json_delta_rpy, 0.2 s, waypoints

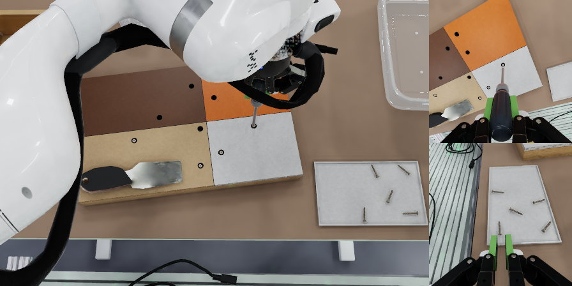R 317 -400 42, 0 79 -62, 100 0 0, 14. L 476 -49 210, 0 0 -100, -21 -98 0, 27. Camera 153 0 856, 34 3 -94, 1 -100 -3

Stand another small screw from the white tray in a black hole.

{"right": {"position": {"x": -0.4, "y": -0.5, "z": 0.7}, "rotation": {"roll": 0.2, "pitch": 0.0, "yaw": 0.0}, "grip": 0.17}, "left": {"grip": 0.00}}
